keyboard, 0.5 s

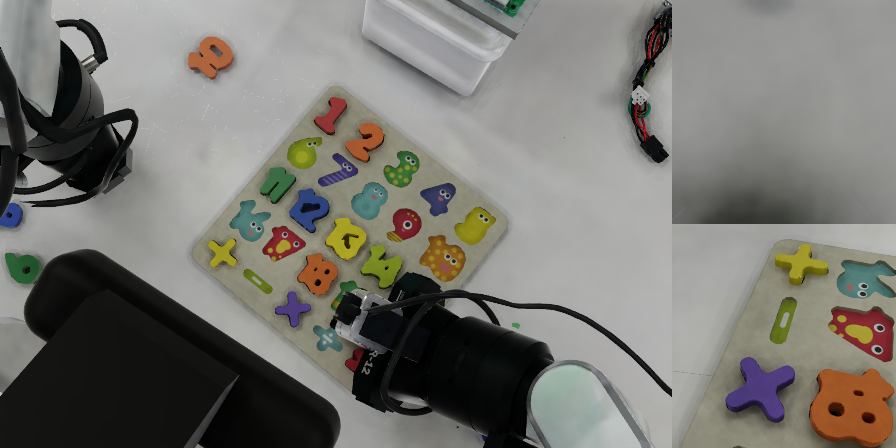R 14 806 53, -75 56 35, 42 0 91, 0. L -238 810 224, 0 100 -1, -61 1 79, 50. Camera 826, 0 98 18, 100 0 0

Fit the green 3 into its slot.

L> a1 x26
